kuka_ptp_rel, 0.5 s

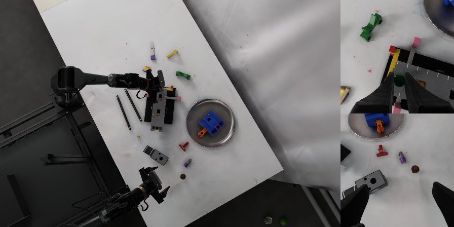R joints 3 49 -33 2 40 -3, 232 -282 199, 66 5 -75, 6 -100 -1, 93. L joints -25 109 -78 4 35 -11, 432 101 129, 48 -15 -86, -30 -95 0, 15. Camera 310 -223 1442, 8 14 -99, 88 -48 0

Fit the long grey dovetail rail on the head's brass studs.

R: PTP_REL {A1 -0.01, A2 -0.02, A3 0.05, A4 0.08, A5 0.01, A6 -0.09}
R: GRIP(94.5)
L: PTP_REL {A1 -0.30, A2 0.19, A3 1.38, A4 1.33, A5 -1.96, A6 -1.79}
L: GRIP(0.5)
